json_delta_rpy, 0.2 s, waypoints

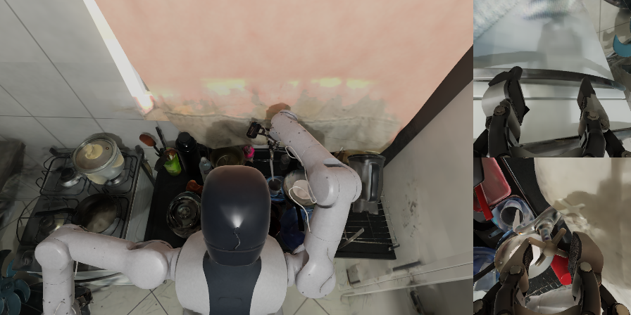R 549 -157 320, 34 4 -94, 87 -39 30, 43. L -96 669 2, 26 27 -93, -46 88 13, 60. Camera -119 -23 1280, 52 3 -85, 4 -100 -1

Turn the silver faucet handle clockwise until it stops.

{"right": {"position": {"x": -0.9, "y": 3.2, "z": 0.2}, "rotation": {"roll": 5.4, "pitch": 1.3, "yaw": -13.0}}, "left": {"position": {"x": 0.2, "y": -0.2, "z": -0.1}, "grip": 0.50}}
